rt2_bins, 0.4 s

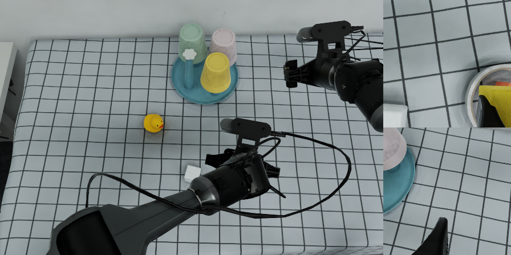R 457 -249 183, 64 6 -77, 9 -100 -1, 82. L 282 -96 96, 41 -13 -90, -27 -96 2, 28. Camera 34 29 845, 41 -3 -91, -7 -100 0

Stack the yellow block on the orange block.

0 128 128 128 128 128 128 44 123 117 125 129 128 126 194
